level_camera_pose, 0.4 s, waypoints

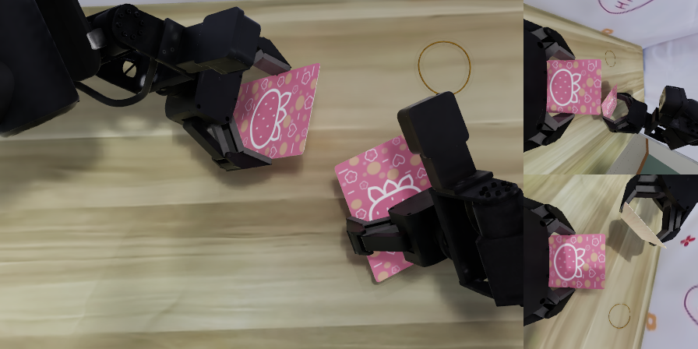R 119 815 143, -33 89 30, 88 18 45, 97. L -1 782 233, 74 65 -18, -19 -5 -98, 97. Camera 857, -2 98 22, 100 2 0
R530704286467589530588518545097 L500695308574565482481495402097

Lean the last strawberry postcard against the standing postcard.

R528698287437561548570520568091 L503695305582550471467499406087
